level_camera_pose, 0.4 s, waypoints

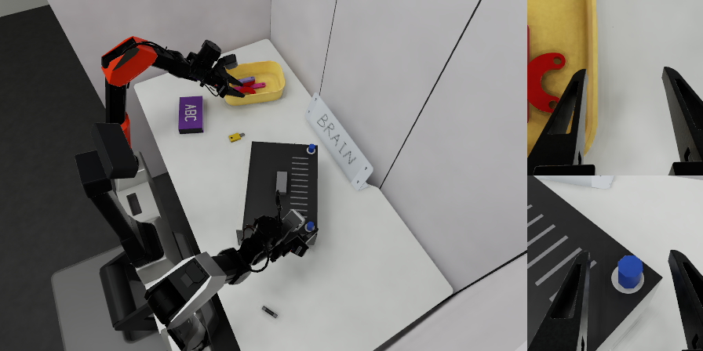R 114 985 419, 71 34 61, 65 0 -76, 50. L -88 1033 955, 79 60 8, 17 -9 -98, 50. Camera 1157, 0 86 51, 100 0 0
R528746355571534561565500424050 L478758489579560508517491402050

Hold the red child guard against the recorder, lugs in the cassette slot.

L451763519575561526537495407050
